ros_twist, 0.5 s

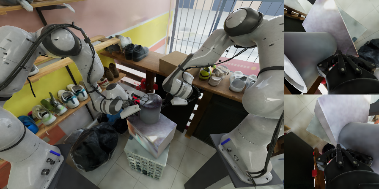R 404 -186 -131, 3 41 -91, -27 88 39, 0. L 342 25 -129, 9 -38 -92, -20 90 -39, 0. Camera -235 0 624, 73 -3 -69, -6 -100 -2

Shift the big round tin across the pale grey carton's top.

right_twist: {linear: {x: 0.010, y: 0.007, z: 0.041}, angular: {x: -0.01, y: -0.04, z: 0.00}}
right_gripper: {position: 0.000}
left_twist: {linear: {x: 0.013, y: -0.016, z: 0.040}, angular: {x: -0.04, y: -0.04, z: 0.01}}
left_gripper: {position: 0.000}
